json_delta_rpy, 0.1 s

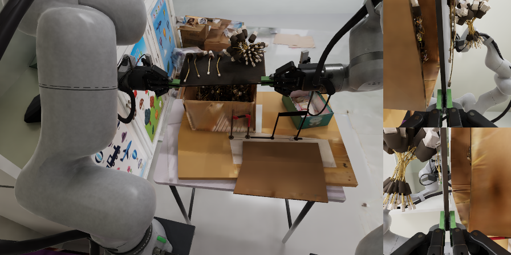R 535 -16 193, -8 100 -6, 0 -6 -100, 4. L 490 286 194, 8 -99 -10, 1 -10 100, 3. Camera -102 2 710, 59 26 -76, 25 -96 -13

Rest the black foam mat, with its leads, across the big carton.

{"right": {"position": {"x": 0.3, "y": 0.4, "z": 0.1}, "rotation": {"roll": 0.1, "pitch": -0.1, "yaw": 0.1}, "grip": 0.00}, "left": {"position": {"x": 0.1, "y": -0.4, "z": 0.2}, "grip": 0.00}}
